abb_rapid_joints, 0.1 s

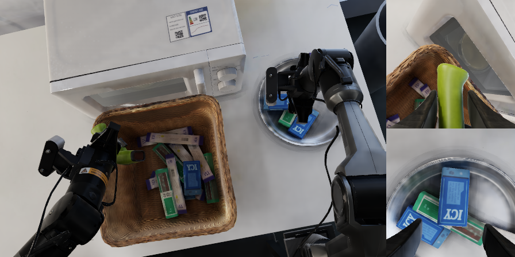R joints -8 109 -77 6 60 -86, 374 -314 98, 6 7 -100, 97 -25 4, 66. L joints -43 80 -66 37 55 -114, 309 116 256, 67 -3 -74, 57 -62 54, 31. Camera 158 -104 889, 22 6 -97, -16 -98 -10
T_ROB_R: MoveAbsJ [-8.3,109.3,-77.3,6.3,60.2,-86.1], vmax, fine, tool0;
T_ROB_R: g_MoveTo 65.8;
T_ROB_L: MoveAbsJ [-43.4,80.3,-66.0,37.0,55.2,-113.6], vmax, fine, tool0;
T_ROB_L: g_MoveTo 31.1;

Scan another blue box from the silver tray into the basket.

T_ROB_R: MoveAbsJ [-5.8,113.7,-75.4,5.4,55.0,-83.0], vmax, fine, tool0;
T_ROB_R: g_MoveTo 60.4;
T_ROB_L: g_MoveTo 0.0;
